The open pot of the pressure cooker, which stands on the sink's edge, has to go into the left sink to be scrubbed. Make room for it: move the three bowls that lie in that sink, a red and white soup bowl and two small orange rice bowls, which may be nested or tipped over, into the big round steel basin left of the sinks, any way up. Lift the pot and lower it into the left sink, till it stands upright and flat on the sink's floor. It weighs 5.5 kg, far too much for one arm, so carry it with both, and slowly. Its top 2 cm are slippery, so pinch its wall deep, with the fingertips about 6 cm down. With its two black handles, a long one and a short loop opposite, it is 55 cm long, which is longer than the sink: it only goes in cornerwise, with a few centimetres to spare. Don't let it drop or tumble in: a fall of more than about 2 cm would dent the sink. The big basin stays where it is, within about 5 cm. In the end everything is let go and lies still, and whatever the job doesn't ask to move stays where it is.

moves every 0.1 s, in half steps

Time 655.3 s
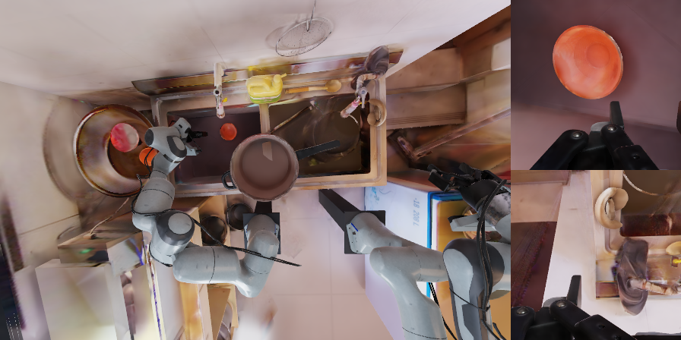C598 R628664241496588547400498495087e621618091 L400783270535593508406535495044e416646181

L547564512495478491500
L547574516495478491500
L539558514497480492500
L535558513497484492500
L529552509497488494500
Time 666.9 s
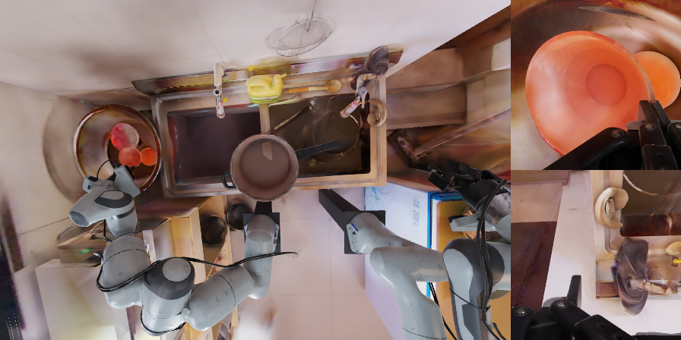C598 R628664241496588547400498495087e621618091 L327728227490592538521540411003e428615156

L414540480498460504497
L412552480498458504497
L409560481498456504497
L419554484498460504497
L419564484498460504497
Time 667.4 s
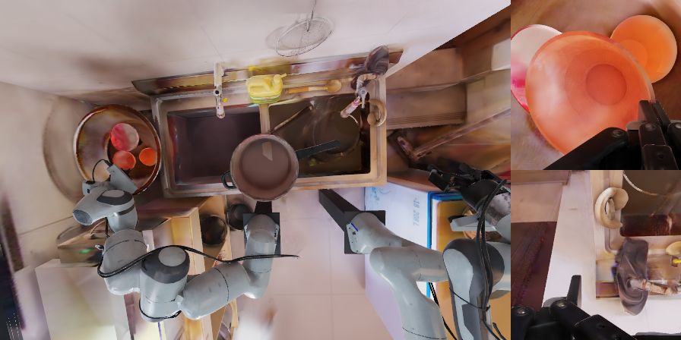C598 R628664241496588547400498495087e621618091 L316736223483592535542539418003e422622160

L419570484497458506497
L427564485497462506497
L429572487495460506497
L429578489495456506497
L432568492497460508497
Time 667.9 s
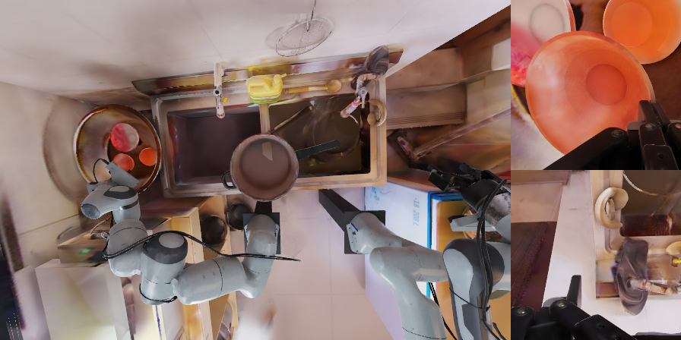C598 R628664241496588547400498495087e621618091 L308747220477592530558538428003e417630165

L434574498497460508497
L434580498497458508497
L438572498497462508497
L440572500497462508497
L443568503499464508497
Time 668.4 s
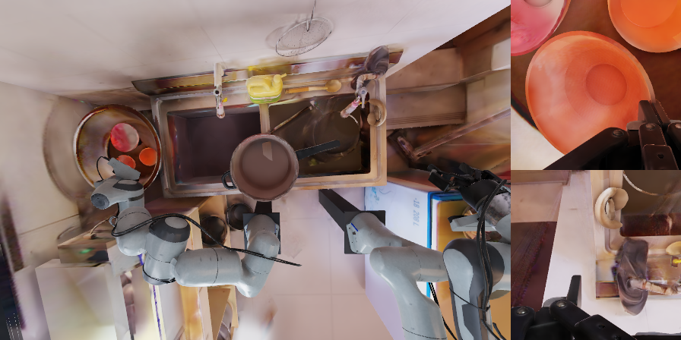C598 R628664241496588547400498495087e621618091 L301762219471593522574536443003e413643173

L445562503499466508497
L449554505501470510497
L453546504501474510497
L459536504499480510497
L462530502499484510497
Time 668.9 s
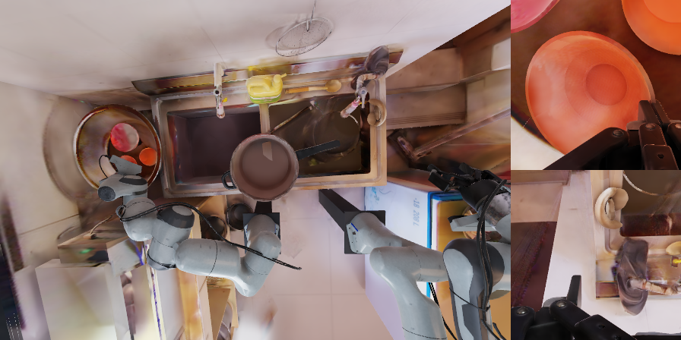C598 R628664241496588547400498495087e621618091 L297771220469593518581536454003e412653178

L466522503499488510497
L468520501501490508497
L470520499501492508497
L470520499499492508497
L472520499499492508497
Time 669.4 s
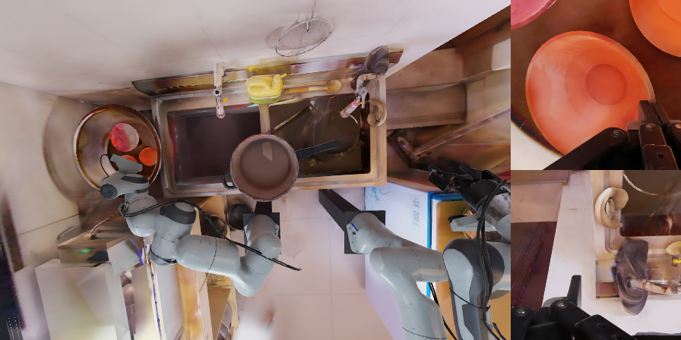C598 R628664241496588547400498495087e621618091 L295775220468593517582537456003e411657179

L474514498499494508526
L478510498499494508526
L478504498499494508523
L480504496499494506513
L482504496499494506500
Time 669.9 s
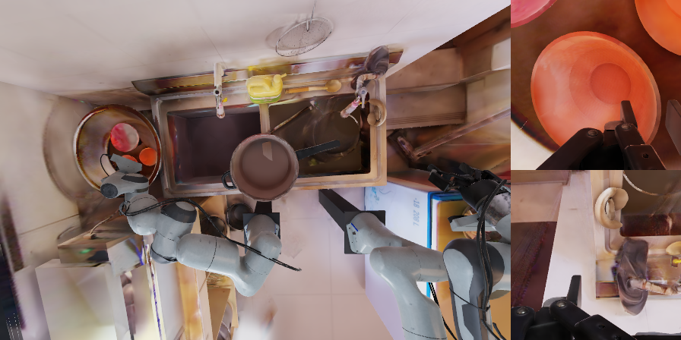C598 R628664241496588547400498495087e621618091 L294776221467593517582537457029e411659179

L484506497499494506500
L486506497499496506500
L490506499
L494504499
hold
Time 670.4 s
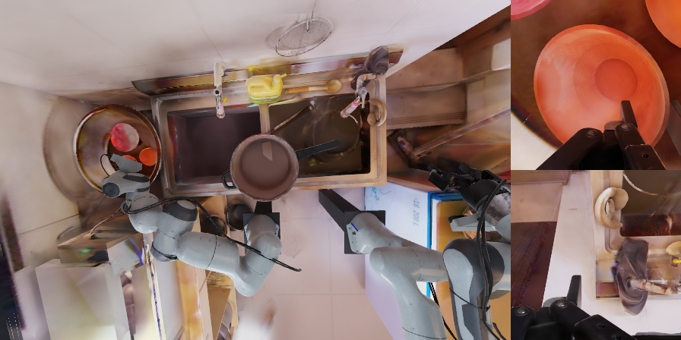C598 R628664241496588547400498495087e621618091 L292777220464592516582539458029e411661180

hold
L500496498
hold
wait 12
L508480497
L513462495500502498500
